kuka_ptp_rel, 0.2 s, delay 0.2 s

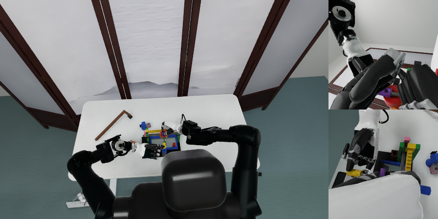R joints 105 -17 -22 92 -25 -12 -23, 420 37 184, -23 61 -76, 97 24 -9, 8, tips -18 145 183, -14 174 188, -25 143 149, -46 148 144, -68 151 138. L joints -71 35 14 -78 -47 -23 32, 350 27 162, 19 -91 38, 13 -36 -92, 13, tips 45 122 188, 46 178 194, 49 130 149, 69 134 140, 89 138 129. Camera -104 41 1182, 57 -2 -82, -4 -100 -1

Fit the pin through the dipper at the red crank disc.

R: GRIP(0.0)
L: PTP_REL {A1 -1.57, A2 -0.92, A3 2.78, A4 1.53, A5 -2.18, A6 -1.57, A7 0.01}
L: GRIP(0.0)
